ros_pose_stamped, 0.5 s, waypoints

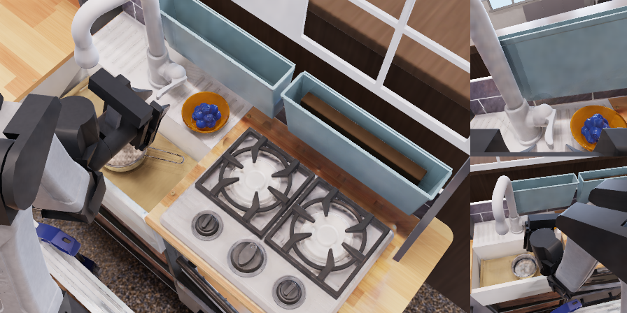R 378 150 32, 98 5 -19, 1 -98 -21, 34. Camera 53 -268 839, 36 28 -89, 62 -79 0
pose: {position: {x: 0.3784, y: 0.1501, z: 0.0323}, orientation: {x: -0.768, y: 0.060, z: -0.632, w: 0.085}}
gripper: {position: 0.0342}

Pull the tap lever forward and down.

pose: {position: {x: 0.3350, y: 0.1440, z: 0.0703}, orientation: {x: -0.763, y: 0.068, z: -0.636, w: 0.087}}
gripper: {position: 0.0337}
